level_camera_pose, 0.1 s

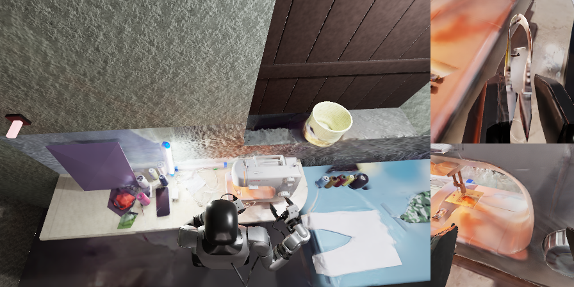R 320 1012 262, -38 26 89, 92 4 38, 80. L 160 1106 260, 79 50 36, 42 0 -91, 21. Camera 1217, 1 86 50, 100 -1 0
R580753315462526589592504538080 L540776315579550536542500409021

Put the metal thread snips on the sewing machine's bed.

L534775317576551541548500412000
